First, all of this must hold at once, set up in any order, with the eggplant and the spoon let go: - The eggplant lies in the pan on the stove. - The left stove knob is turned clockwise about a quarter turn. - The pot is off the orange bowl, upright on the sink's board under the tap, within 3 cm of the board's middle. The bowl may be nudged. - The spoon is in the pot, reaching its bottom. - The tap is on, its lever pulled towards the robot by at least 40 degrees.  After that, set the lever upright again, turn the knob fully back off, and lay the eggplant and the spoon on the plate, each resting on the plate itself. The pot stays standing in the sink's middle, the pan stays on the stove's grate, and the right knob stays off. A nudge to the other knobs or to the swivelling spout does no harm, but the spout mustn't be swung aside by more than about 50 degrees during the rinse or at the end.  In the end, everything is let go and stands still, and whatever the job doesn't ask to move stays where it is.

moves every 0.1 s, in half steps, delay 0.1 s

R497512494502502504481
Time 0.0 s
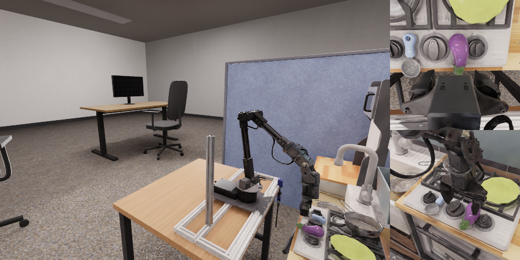C513 R592602388510599492562500578056

R491526495509504507481
R493528495509506507489
R493524493507506507500
R495518495505502505500
R495516493504502503500
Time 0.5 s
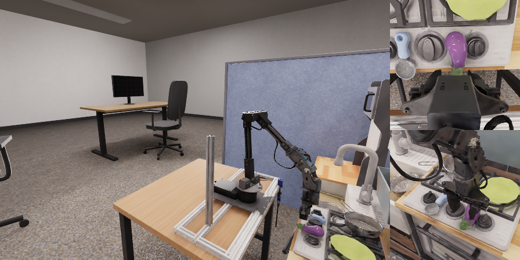C513 R591606387506600497564498576037

R495516493504504503500
R495516495504504503500
R498516496505502505500
R498510498
R498504498
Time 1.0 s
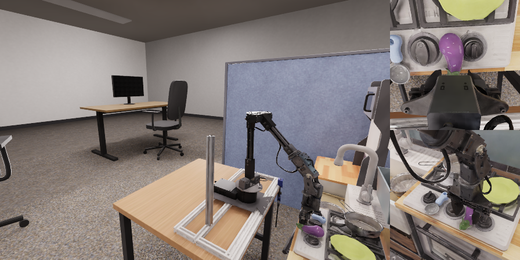C513 R591609386503600500566498575037

hold
R498502500
R498518502
R495530505
R495530507
R493528509
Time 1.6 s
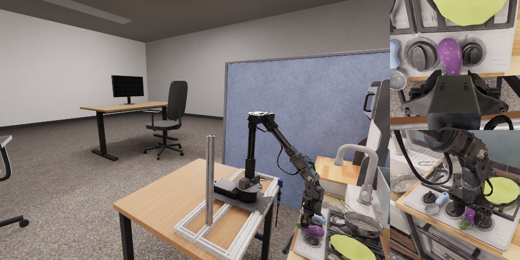C513 R591612384504600498566499575037

R495522509
R495520509
R495520509
R495520509
R495520509
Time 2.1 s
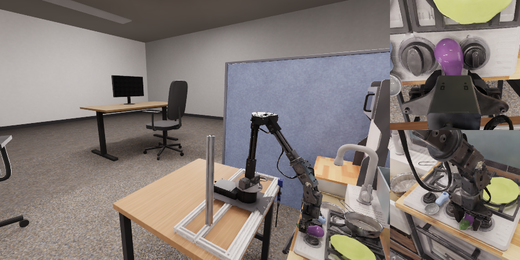C513 R591616385504600498566499575037

R497514508
R497508508
R497504506
R497504506
R499504506
R499504506
R497504504
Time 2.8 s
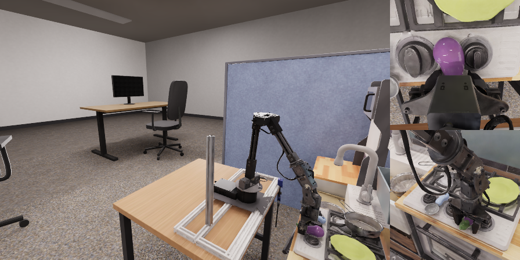C513 R590618385503600499566499575037

hold
hold
hold
R500500500500502500493
R500500500500502500493
R500500500500500500486
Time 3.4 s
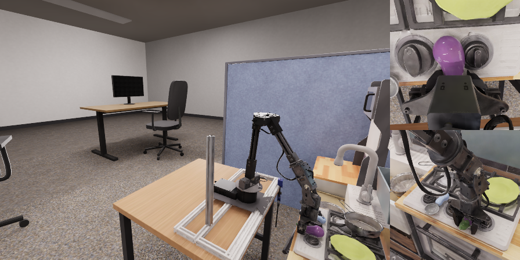C513 R590618386503600499567499575033

R500500500500500500486
R500500500500500500486
R500498500500500500486
R500498500500500500493
R500500500500500500493
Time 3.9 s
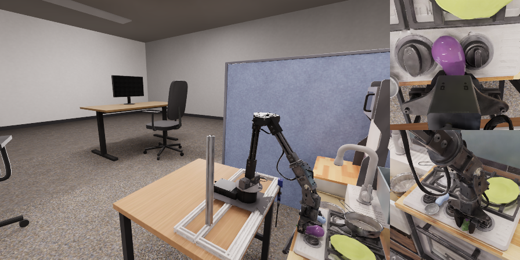C513 R590618386503600499567499575025

R500500498500500500493
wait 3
R502456500
R506414499
R535420493491500491490
R561446490486498484490
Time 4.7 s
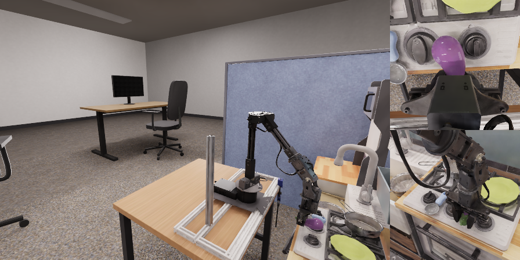C513 R591610387502600501567498574025

R560464498490494487490
R564476496491496489490
R572486497488496487490
R574492499488494487490
R574494499490494487490
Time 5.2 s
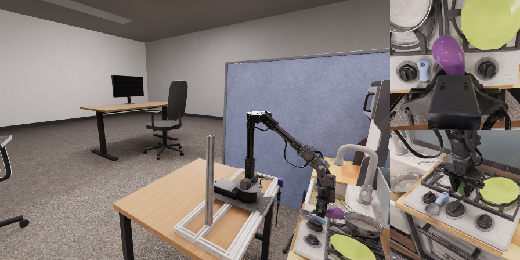C513 R606603386513599492565498576025

R576494496490496485490
R574494497488496485490
R574494497488496487490
R572494497490496487490
R566496498491494489490
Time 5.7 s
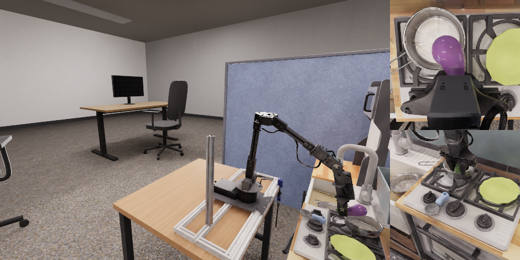C513 R624602385525596484563497578025

R544498498493496493490
R530510498495498495490
R522522497
R518524498
R516518498
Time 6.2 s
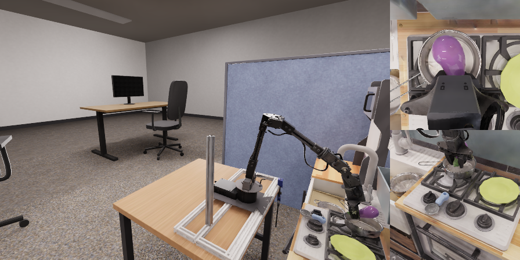C513 R633605385529594481561497579025

R514512498
R512510498
R512510498
R512510500
R512510498
